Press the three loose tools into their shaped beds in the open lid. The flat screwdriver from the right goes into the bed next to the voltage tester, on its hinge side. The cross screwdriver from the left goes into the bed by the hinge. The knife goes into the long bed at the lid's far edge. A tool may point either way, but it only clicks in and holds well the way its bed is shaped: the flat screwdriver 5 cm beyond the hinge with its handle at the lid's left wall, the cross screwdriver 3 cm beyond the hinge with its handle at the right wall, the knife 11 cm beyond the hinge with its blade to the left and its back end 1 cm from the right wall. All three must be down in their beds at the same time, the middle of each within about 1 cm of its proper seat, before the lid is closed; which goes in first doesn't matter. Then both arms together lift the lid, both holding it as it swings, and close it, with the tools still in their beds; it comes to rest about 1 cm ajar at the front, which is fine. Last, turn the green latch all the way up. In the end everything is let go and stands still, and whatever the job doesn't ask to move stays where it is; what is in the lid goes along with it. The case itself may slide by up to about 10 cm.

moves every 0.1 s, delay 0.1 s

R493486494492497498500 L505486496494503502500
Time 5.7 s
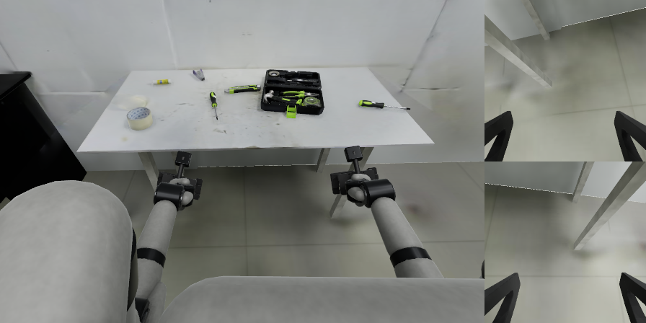C545 R586653384515565575598479500089e574600266 L444659383490568573597522494089e450601268

R488471488485493495500 L510472491487506503500
R480449487479488494500 L516452489481510505500
R479437485475485494500 L516439488478512505500
R478430484473483495500 L519433488477515504500
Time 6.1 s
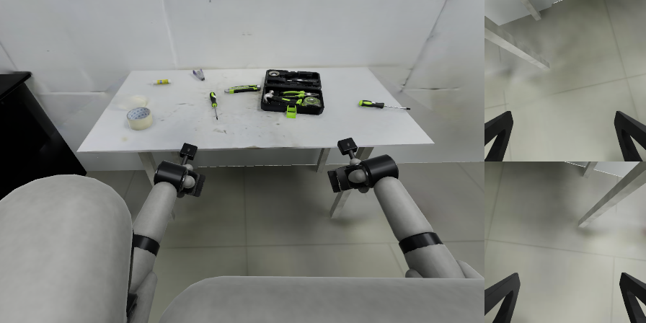C545 R577640375509585552595477521089e582591273 L451645377492584553594524476089e443594273

R480430483474483495500 L517433488477515504500
R484431480474481496500 L515434486477515503500
R493431477474480496500 L514432486477516502500
R514437465478478495488e524364512 L499432474477510501494e471381534
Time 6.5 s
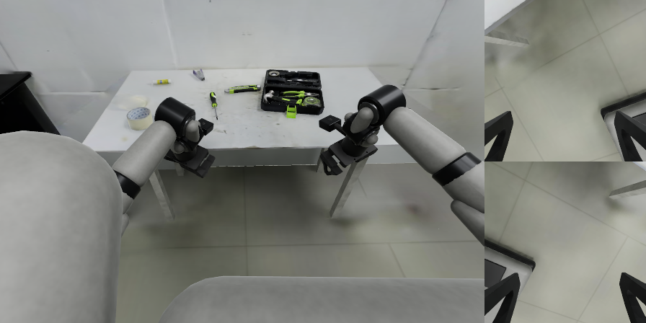C545 R564619364500599516583491555089e595559285 L462624369501597524585512449089e432569288

R524441456483476497488e519373485 L489426466478504500494e480383517
R541464446490477498480e525405457 L471440458485491498484e474411490
R553478452499480498488 L461459454493482497488
R551494448501481499481 L453488445497474497482e475422452
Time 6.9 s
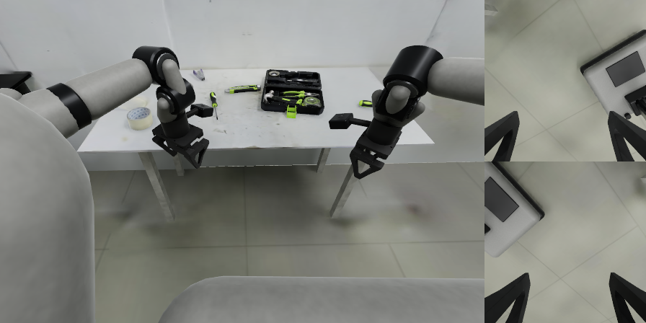C545 R576605342499600500555500583060e605520274 L456606350506600500588495454069e422531286

R550503441499481499488 L446500439497470498489e483426445
R548501445500482499480 L447490452502469498482e489442445
R548498448501482499488 L451486459504471498489
R539498457501486499488 L459494455501473497483
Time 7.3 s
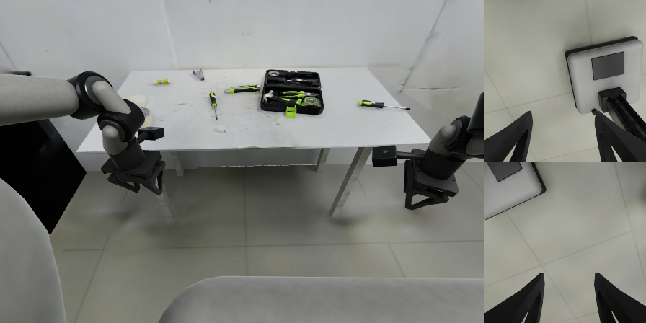C545 R593607319499600499531501595036e610509252 L437606328510599502599490492046e416513268

R531499465500490499495 L460501449498473496490
R515498485501494499500 L467500461499479497488
R505499494 L473497472500484498495
L488497487500491499500
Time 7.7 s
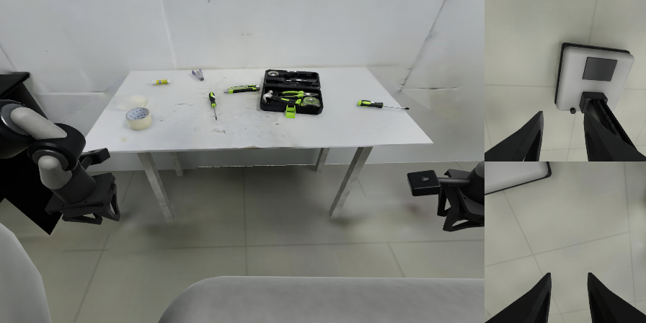C545 R598607313500600499524501597032e610506241 L425607314513599503598487517032e414508255

L498499495500496499500
L501498502
L500498502
hold
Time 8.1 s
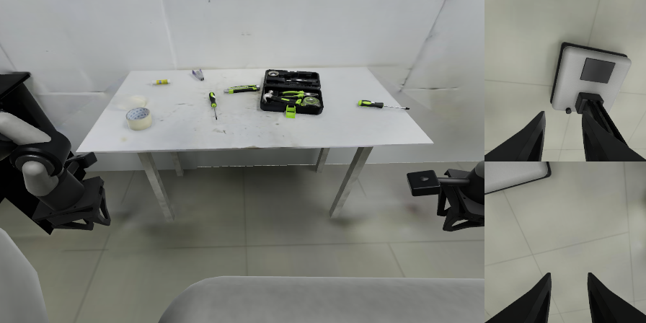C545 R598607313500600500524500597032e610506241 L424607313514599503597486520032e413507252

hold
B505499500
B510498500
B514496500
B518495500
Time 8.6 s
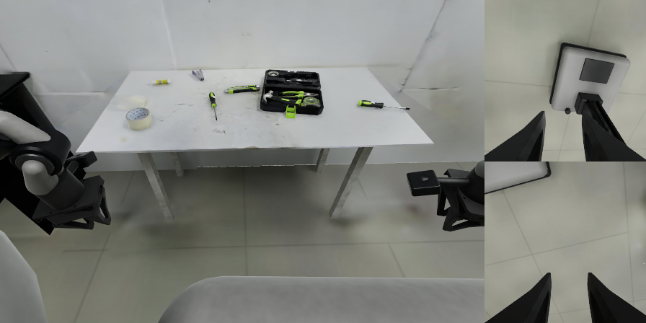C545 R603609314500600500523501597032e615507242 L429608313514599503597486520032e418508252

B519494499
B519494499
B519495500
B519495500
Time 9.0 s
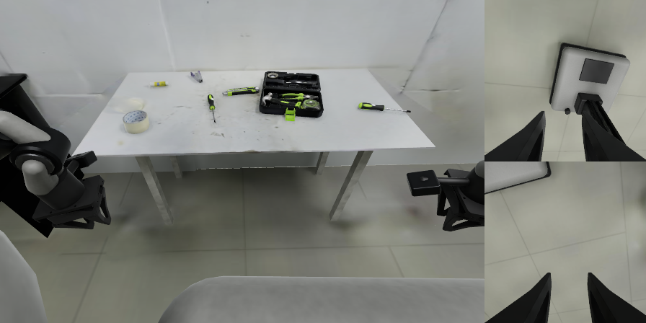C545 R603607316500600500522501598032e616506244 L430606313514599503597486521032e419507252

B519495499
B519494499
B519494499
B519494499
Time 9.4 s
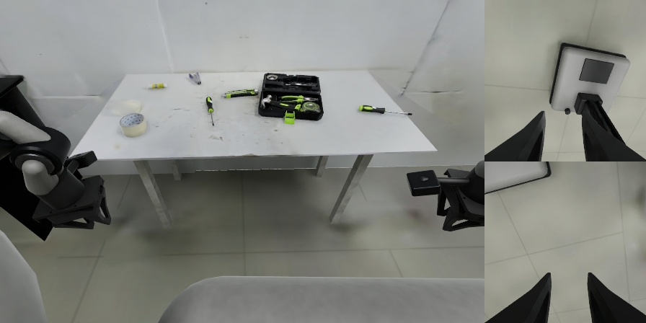C545 R601609316500600500522501597032e614508244 L428609314514599503597486521032e417509253

B519494500
B519495499
B519495499
B519495499
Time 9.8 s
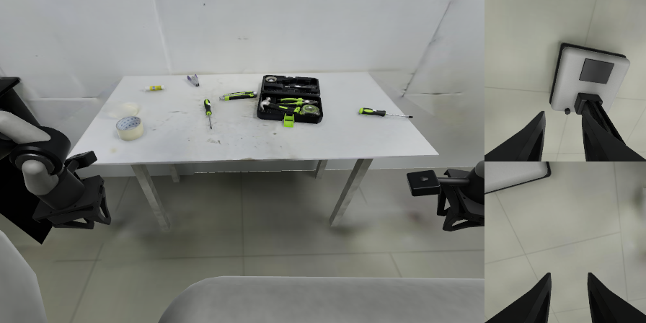C545 R602609317500600500522501598032e614508245 L428609315514599503597486521032e418509254

B519494499
B519494499
B519494499
B519494499
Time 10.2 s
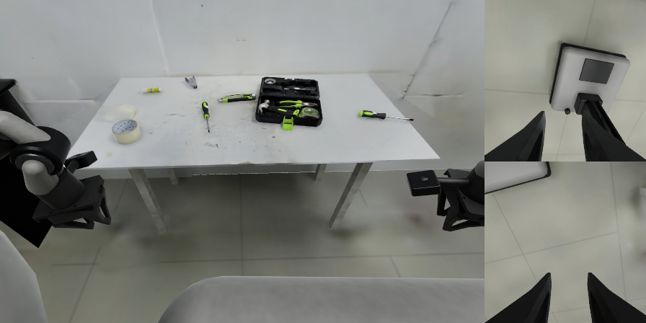C546 R601611314500600500523500597032e613509242 L428610314514599503597486520032e417510253

B519495500
B518495499
B519495499
B519494499
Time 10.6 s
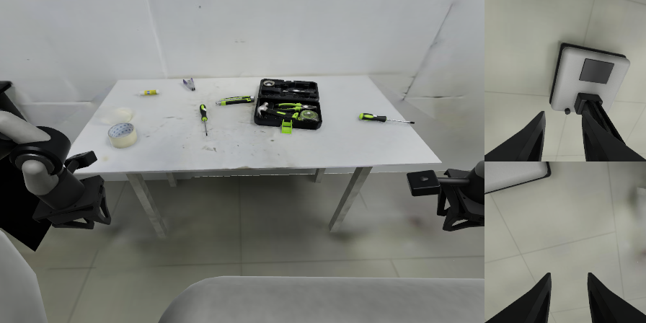C546 R604607316500600500523500597032e616506244 L430607315514599503597486521032e419507254

B519494499
B519494499
B519494499
B519495499
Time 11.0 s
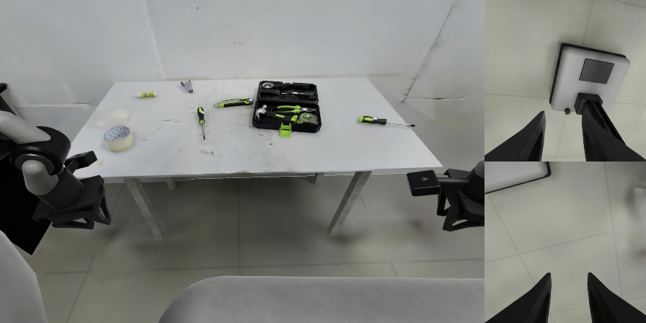C546 R601609316500600500523500597032e613508244 L427609315514599503597486521032e416509254

B519495499
B519495499
B519494499
B519494499
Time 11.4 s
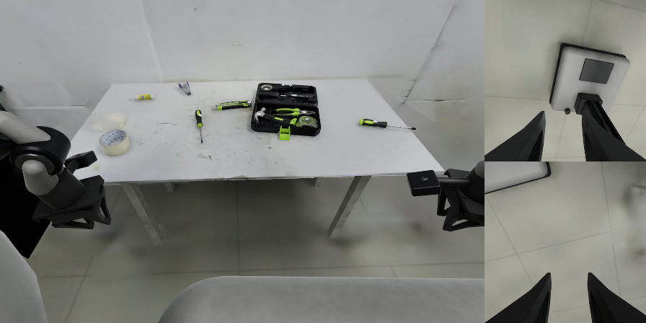C545 R606605319500600500523500597032e618504247 L433605318514599503597486521032e422505257

B519494499
B519494500
B518494499
B518495499
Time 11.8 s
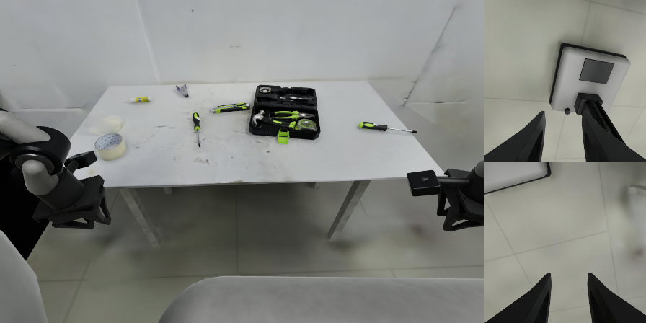C545 R601608312500600500523500597032e613507240 L428608312514599503597486521032e417508250

B518495499
B519495499
B519494499
B519494499
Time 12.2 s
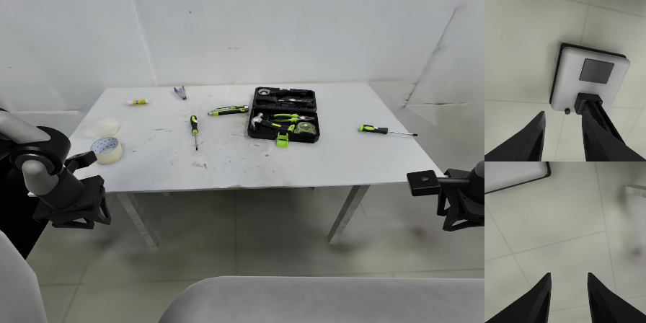C545 R603609316500600500523500597032e614508244 L429608317514599503597486520032e418508255

B519494499
B519494499
B519495499
B519495499
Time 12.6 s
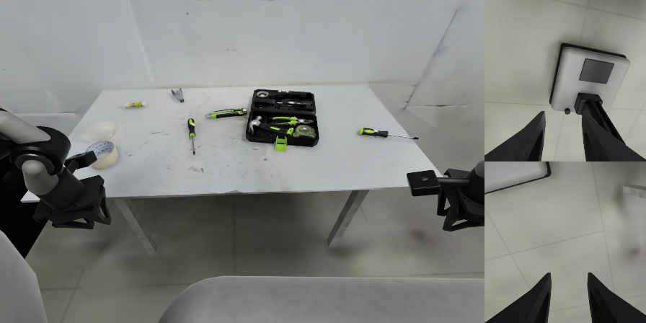C546 R601609315500600500522500597032e614508243 L428608314514599503597486521032e417509252

B519495499
B519494499
B519494499
B519494499
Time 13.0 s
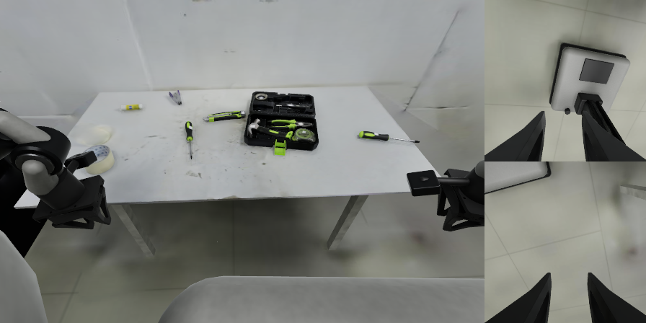C545 R604610314500600500523500597032e616508242 L431609313514599503597486521032e420509251

B519494499
B519495500
B519495500
B519495499
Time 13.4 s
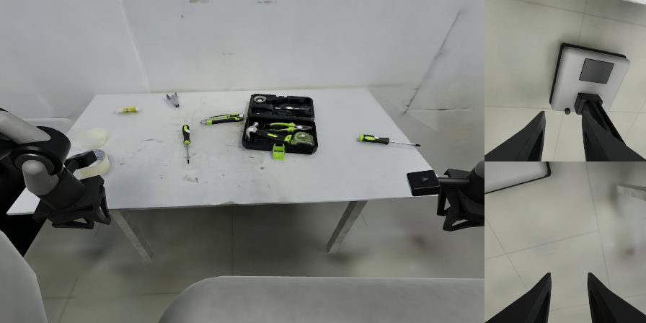C545 R603608313500600500523500597032e615507241 L430608312514599503597486521032e419508251

B519494499
B519494499
B519494499
B519494499
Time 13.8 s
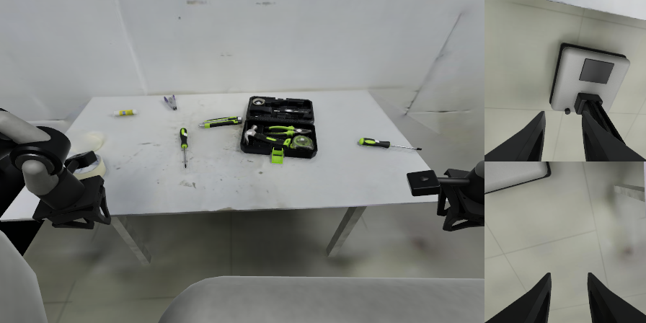C545 R602609314500600500524500597032e613507242 L428608315514599503597486520032e417508254

B519495499
B519495499
B519495499
B519494499
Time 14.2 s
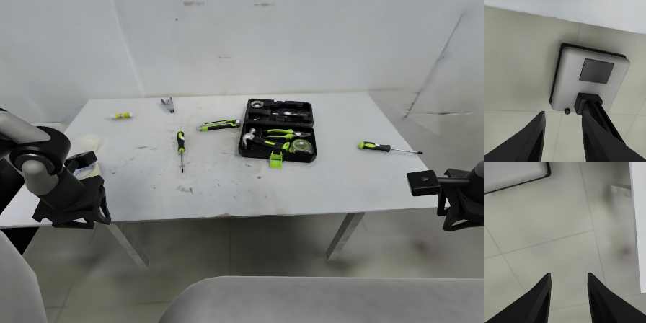C545 R603607313500600500523500597032e615506241 L430607313514599503597486520032e419507252

B519494499
B519494499
B519494499
B519494499
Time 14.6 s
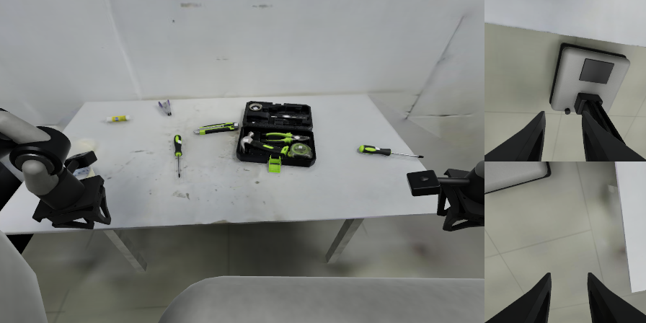C547 R605612310500600500524500597032e616510238 L431611311514599503597486520032e420511250

B519495499
B519495499
B519495499
B519494499
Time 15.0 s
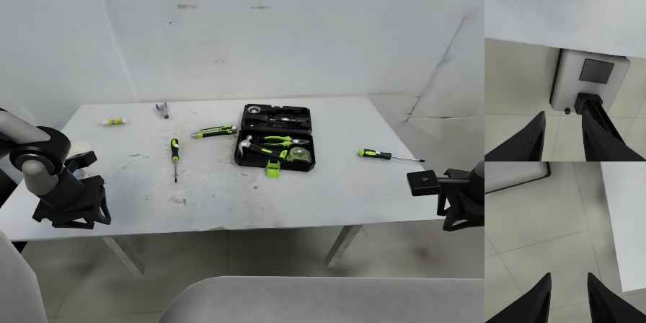C546 R602610314500600500523500597032e614509242 L429610314514599503597486520032e418510253

B519494500
B519494500
B519494499
B518495499
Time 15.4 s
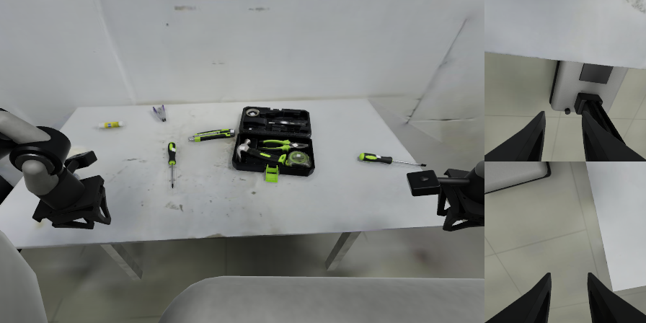C545 R602609316500600500523500597032e614507244 L429608316514599503597486520032e418508255

B518495499
B518495499
B519494499
B519494499
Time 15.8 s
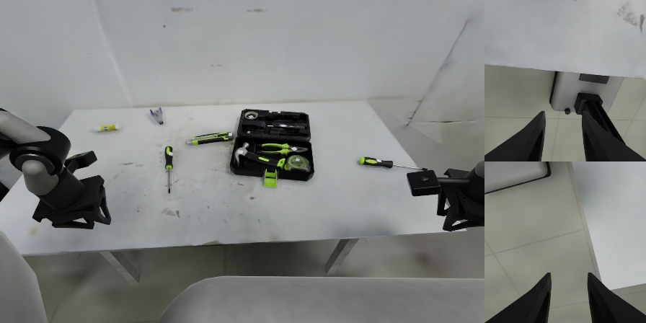C545 R601608316500600500523500597032e613507244 L427608315514599503597486521032e416508254

B519494499
B519494499
B519495499
B519495499
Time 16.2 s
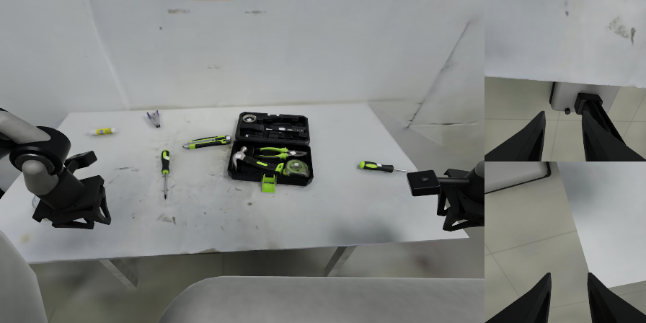C545 R602609314500600500523500597032e614508242 L429608314514599503597486520032e418509252

B519495499
B519494499
B519494499
B519494499
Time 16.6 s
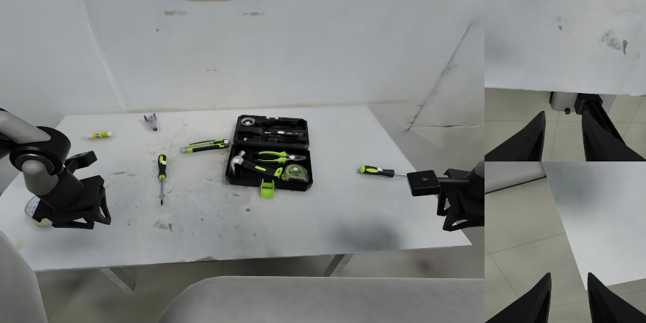C545 R599608314500600500523500597032e611506242 L425607312514599503597486521032e414507251

B519494499
B519495499
B519495499
B519495499
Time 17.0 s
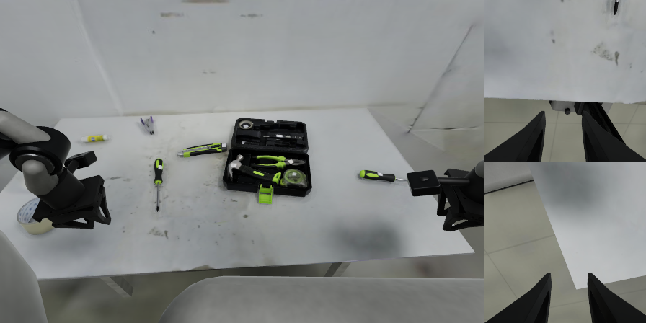C545 R601609316500600500523500597032e613507244 L427608315514599503597486521032e416508254

B519494499
B519494500
B519494500
B519494499
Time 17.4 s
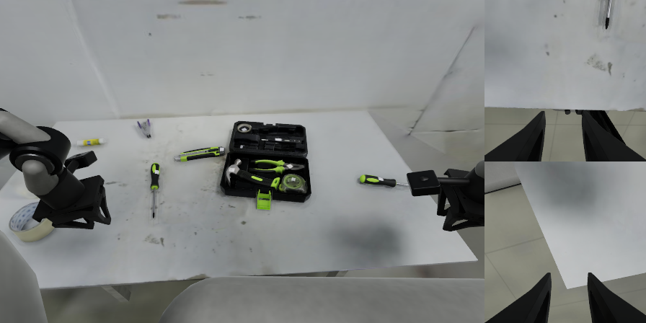C546 R598611310500600500524500597032e609510238 L425610312514599503597486519032e413511251

B519495499
B519495499
B519495499
B519494499
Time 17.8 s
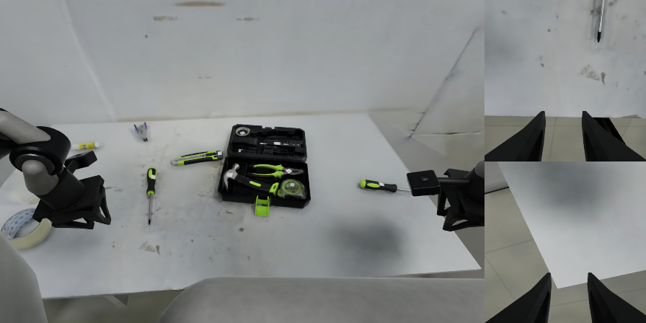C545 R604610314500600500523500597032e616508242 L431609313514599503597486521032e420509252

B519494499
B519494499
B519494499
B519495499
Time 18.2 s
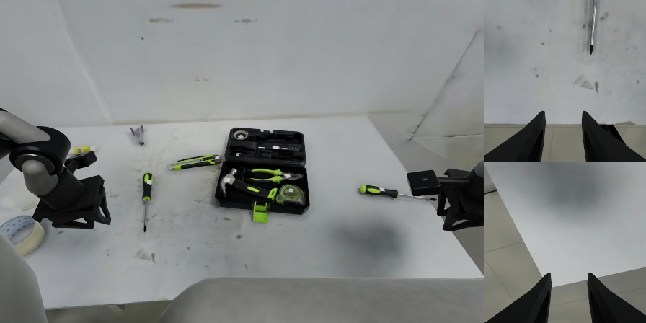C546 R602611315500600500523500597032e614510243 L429611315514599503597486520032e418511254

B519495499
B519495499
B519494499
B519494499
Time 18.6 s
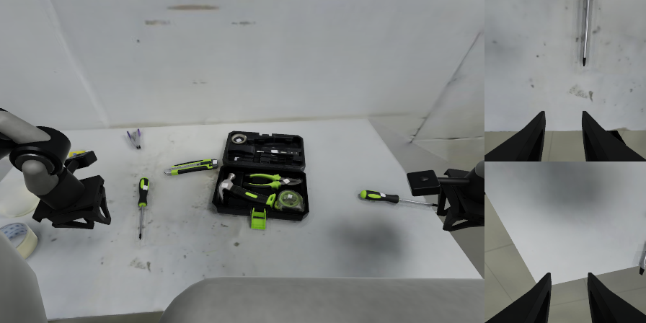C545 R601609317500600500523500597032e614508245 L428608316514599503597486521032e417509255

B519494499
B519494499
B519495499
B519495499
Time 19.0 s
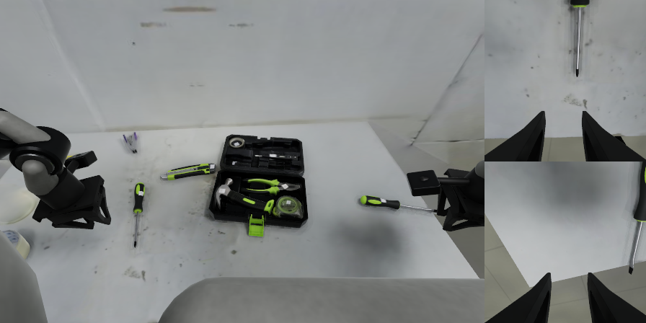C546 R603612314500600500523500597032e615510242 L429611313514599503597486521032e419511252

B519495499
B519494499
B519494499
B519494499
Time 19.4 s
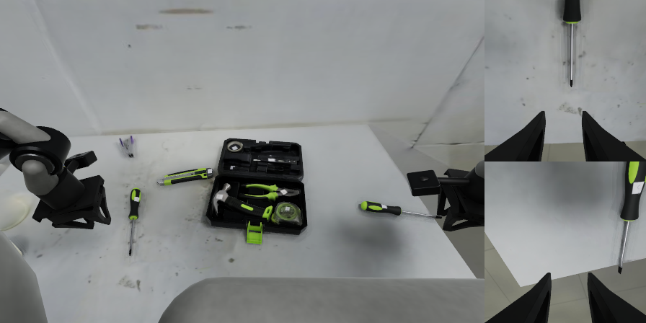C546 R602610315500600500524500597032e613508243 L429609315514599503597486520032e417509254

B519494499
B519494499
B518495499
B518495499
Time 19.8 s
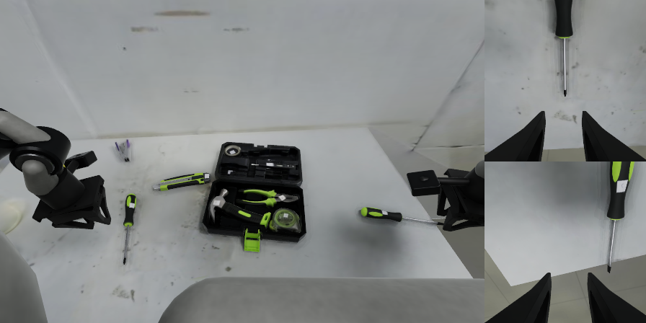C546 R602610314500600500524500597032e613509242 L428610315514599503597486519032e416510254

B518495499
B519494499
B519494499
B519494499
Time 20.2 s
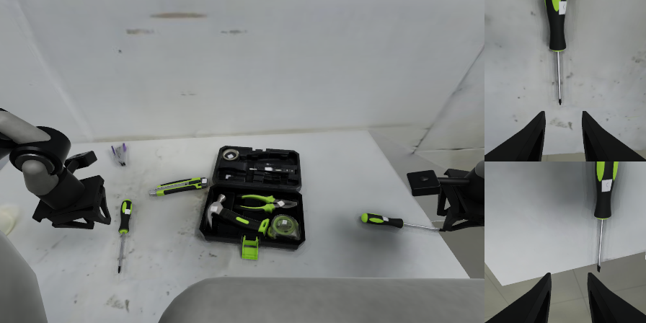C545 R605606313500600500524500597032e616505241 L431605314514599503597486520032e420506253

B519494499
B519495500
B519495499
B514496499
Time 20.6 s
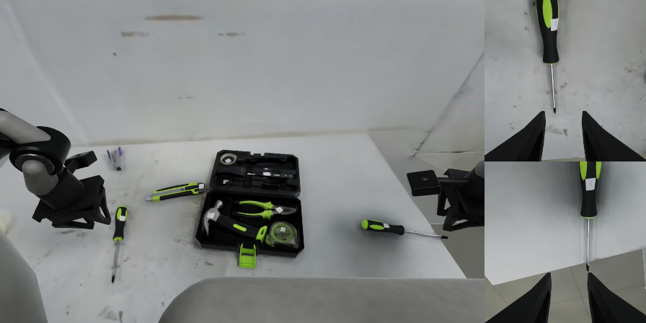C545 R600610318500600500521500598032e613509246 L426610314514599503596486522032e416510253

B509497500
B505498500
hold
hold
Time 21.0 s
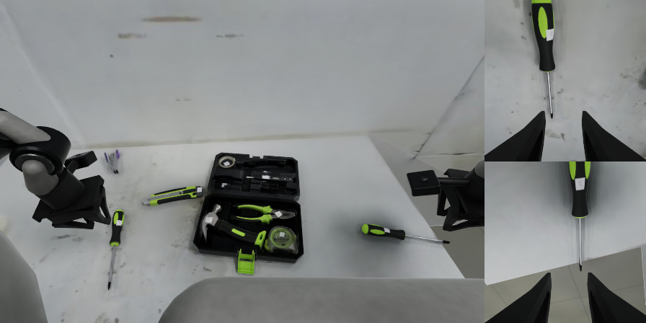C545 R601612315500600500524500597032e612511243 L427611315514599503597486520032e416512254

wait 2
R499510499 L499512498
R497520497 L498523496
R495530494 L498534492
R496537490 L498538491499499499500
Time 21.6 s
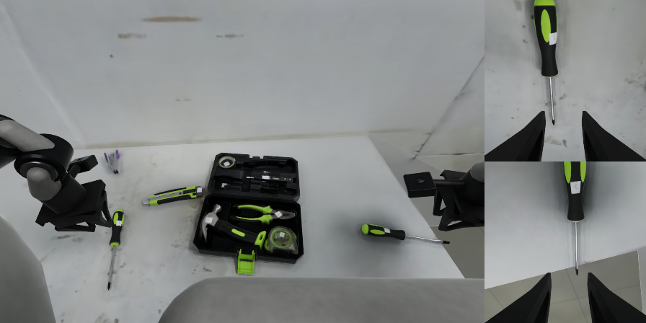C545 R600617315500600501523499597032e613512245 L426618314513599504597486520032e416513256

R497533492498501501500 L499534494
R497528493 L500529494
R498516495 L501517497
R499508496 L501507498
